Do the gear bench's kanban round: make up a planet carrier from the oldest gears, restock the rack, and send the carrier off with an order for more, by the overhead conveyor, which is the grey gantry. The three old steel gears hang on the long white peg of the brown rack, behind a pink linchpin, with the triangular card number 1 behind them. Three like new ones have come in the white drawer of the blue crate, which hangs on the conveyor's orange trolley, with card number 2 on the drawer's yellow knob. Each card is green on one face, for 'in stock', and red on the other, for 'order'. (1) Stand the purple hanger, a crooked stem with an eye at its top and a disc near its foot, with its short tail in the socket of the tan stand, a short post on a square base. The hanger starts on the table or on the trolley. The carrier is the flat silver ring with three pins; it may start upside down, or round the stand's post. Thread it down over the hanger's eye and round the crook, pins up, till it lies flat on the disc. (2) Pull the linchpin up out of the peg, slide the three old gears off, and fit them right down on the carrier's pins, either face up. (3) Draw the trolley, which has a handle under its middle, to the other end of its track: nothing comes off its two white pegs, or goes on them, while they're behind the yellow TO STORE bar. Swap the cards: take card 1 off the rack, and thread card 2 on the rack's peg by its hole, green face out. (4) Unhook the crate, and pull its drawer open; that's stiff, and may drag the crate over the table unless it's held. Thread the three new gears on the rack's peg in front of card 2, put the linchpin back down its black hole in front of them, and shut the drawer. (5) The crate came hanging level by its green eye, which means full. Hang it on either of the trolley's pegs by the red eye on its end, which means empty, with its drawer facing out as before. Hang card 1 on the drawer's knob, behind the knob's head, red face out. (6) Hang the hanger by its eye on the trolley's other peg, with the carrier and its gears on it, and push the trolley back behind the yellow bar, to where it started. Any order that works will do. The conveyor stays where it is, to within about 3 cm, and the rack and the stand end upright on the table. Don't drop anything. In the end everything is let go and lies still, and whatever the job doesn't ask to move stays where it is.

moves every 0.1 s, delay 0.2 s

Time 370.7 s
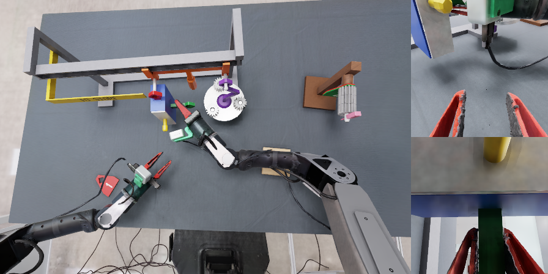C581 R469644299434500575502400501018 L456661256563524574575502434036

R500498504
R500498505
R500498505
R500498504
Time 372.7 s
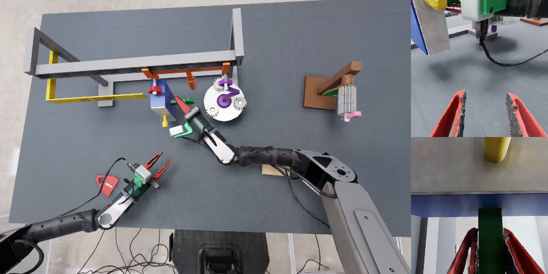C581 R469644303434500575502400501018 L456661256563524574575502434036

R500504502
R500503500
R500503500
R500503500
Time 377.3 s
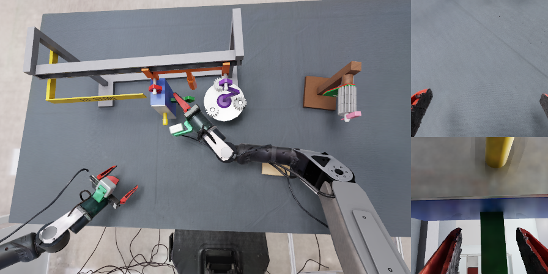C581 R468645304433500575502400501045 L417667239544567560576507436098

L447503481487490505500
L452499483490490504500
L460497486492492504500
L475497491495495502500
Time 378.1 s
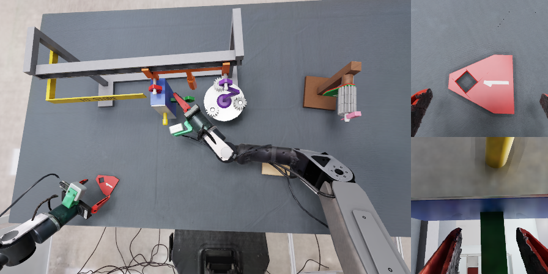C581 R468645304433500575502400501045 L393669229530582549586500448098

hold
L499508504
L502522512498499499500
L505527514498499498500
L509517510
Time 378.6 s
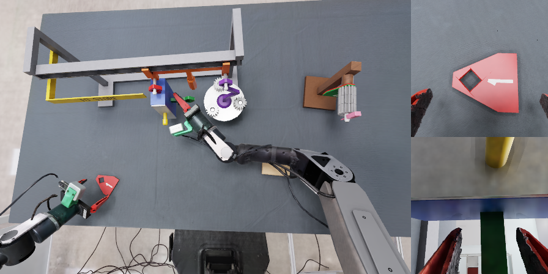C581 R468645304433500575502400501045 L391672230528583548586500449098

L506507504
L502502501
hold
hold
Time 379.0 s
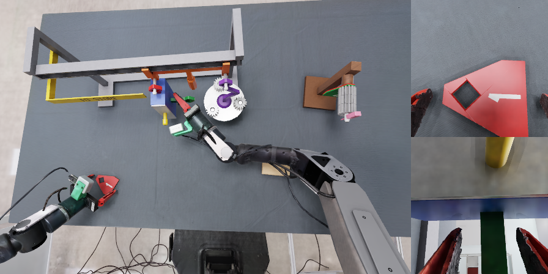C581 R468645304433500575502400501045 L394676233530582548586498449098

hold
L499502500
L499502500
L500503499
L501503499
L501504499
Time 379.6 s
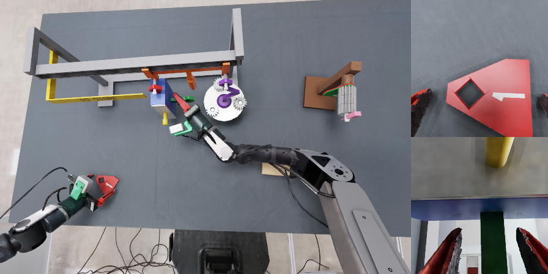C581 R468645304433500575502400501045 L393676233530582548586498450098

L501504499
L501504499
L501504499
L501504499499500499500
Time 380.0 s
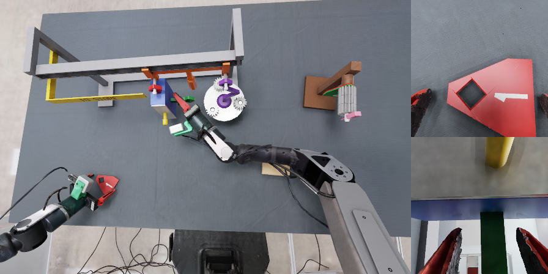C581 R468645304433500575502400501045 L393677233530582548586498450098

L501504498
L501504498
L502504498
L502504499
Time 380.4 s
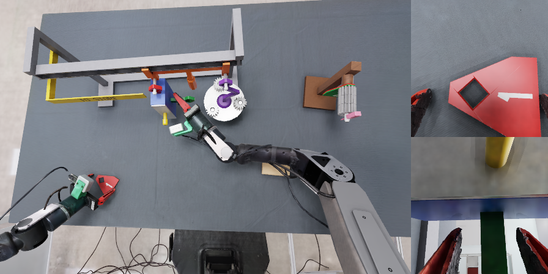C581 R468645304433500575502400501045 L392678233529583548587498450098

L503504499
L500500500500500500500
L500500500
hold
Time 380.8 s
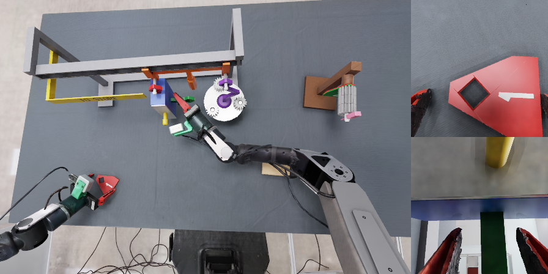C581 R468645304433500575502400501045 L392678234530583548586499450098

hold
L499501500500500500466
L499501500500500500466
L500500500500500500479
L501500499500500500485
L501500499500500500485
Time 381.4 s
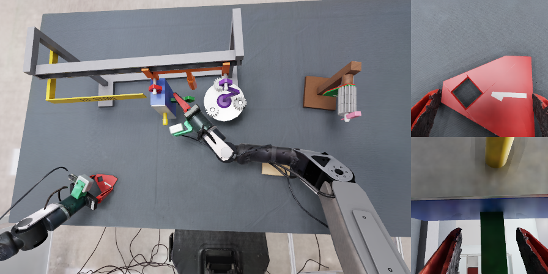C581 R468645304433500575502400501045 L392678234530582548586498449080

L501500499500500500485
hold
hold
hold
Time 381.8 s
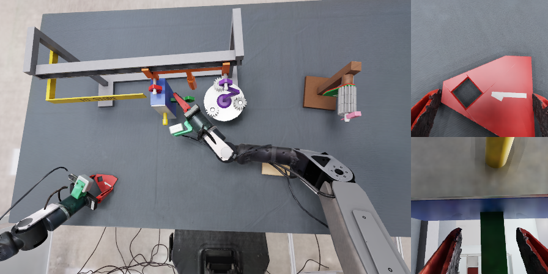C581 R468645304433500575502400501045 L392678234530582548586498450080

hold
R504500492499500501500
R512498475497500502500
R520496462494500503500
R522502466494500502500
R517506484496501500500
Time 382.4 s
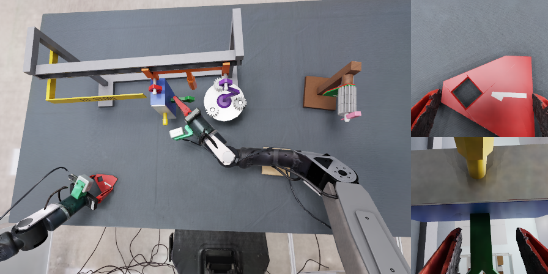C581 R470642296433499574505400504045 L392678234530582548586499450080

R510507497
R504503501
R502502500
hold
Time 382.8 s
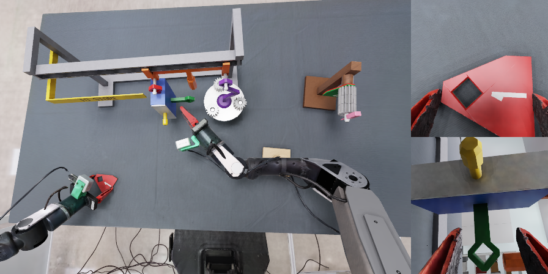C581 R474643292433501574506400507045 L392678234530582548586499450080

hold
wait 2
R516490506502500499500
R546469516506500497500
R558461521508501496500
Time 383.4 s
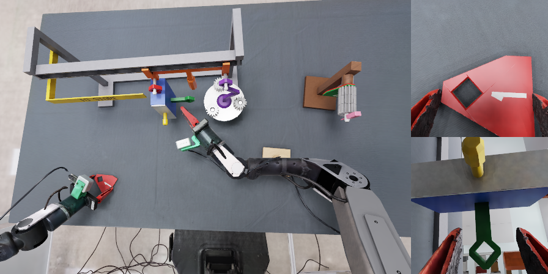C581 R475642291433502574506400508045 L392678234530582548586499450080

R544473520506502496500
R520490511503501497500
R502497502
R498498500
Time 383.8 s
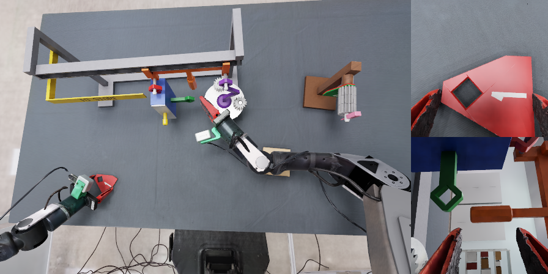C581 R491633297434500575501400501045 L392678234530582548586499450080

R498498500
R498498500
R499498500
hold
L500497500
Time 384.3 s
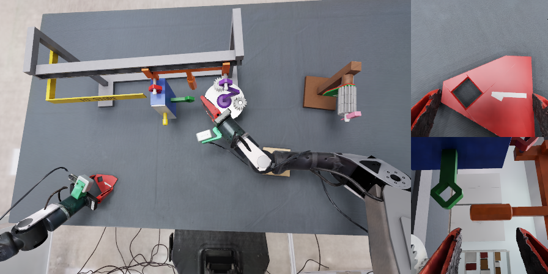C581 R491633297434500575501400501045 L392678234530582548586499450080

L500494501
L499492501
L500490503
L499472504
L499455506
L496464508
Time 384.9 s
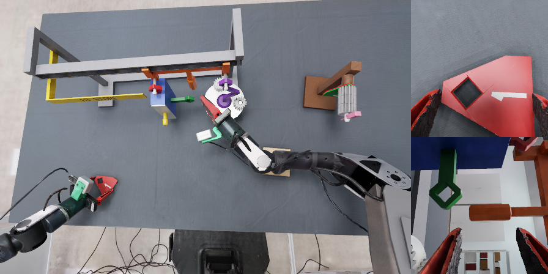C581 R491633297434500575501400501045 L393675232530583546586497449080

L493482509503498501490
L497494506
L500495506
L500496505
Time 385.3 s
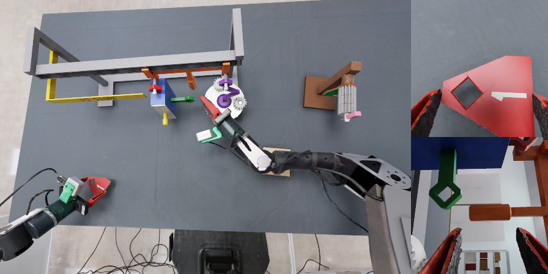C581 R491633297434500575501400501045 L392667232529583547587498450080

L499496506
L500497504
L500498502
hold
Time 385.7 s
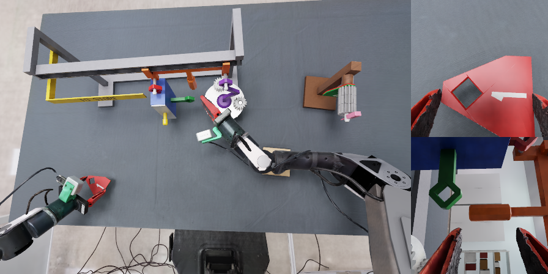C581 R491633297434500575501400501045 L392667233529583548587499450080

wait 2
L503500502501502501490
L509501506504508504490
L518502512509517508490
L531503518514524510490
L539501523518528511490
